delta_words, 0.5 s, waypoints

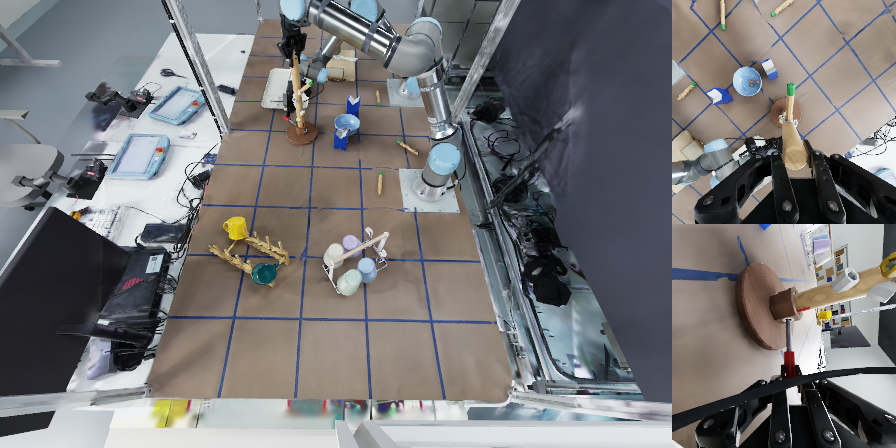R -238 964 1216, -24 46 -86, -31 -87 -38, 18. L -154 632 1123, 0 100 -1, -65 -1 -76, 35. Camera 1015, 2 87 49, 100 -3 0

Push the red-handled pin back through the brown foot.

R right 14 near 13 tipaway 0 close 18 L right 0 tipaway 0 close 35
